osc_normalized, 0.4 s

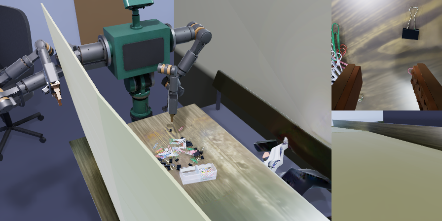R 269 -496 380, 77 2 -64, -64 2 -77, 72. L 284 64 100, 12 -11 -99, -87 46 -15, 28. Camera 1501 -622 1108, -73 39 -56, 47 88 0

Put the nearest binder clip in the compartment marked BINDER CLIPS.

[0.000, 0.000, 0.000, 0.000, 0.000, 0.000, -0.98, -0.074, 0.024, 0.016, 0.000, 0.033, -0.077, 0.23]
